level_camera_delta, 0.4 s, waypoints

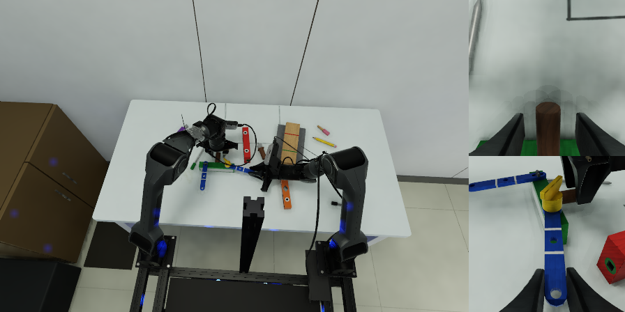R 63 967 481, -85 46 26, 29 1 96, 18. L -75 977 566, 0 100 1, 100 0 -7, 42. Camera 1016, -1 87 49, 100 1 0

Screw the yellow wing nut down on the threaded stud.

R500500500501500500482 L497510500499500501501
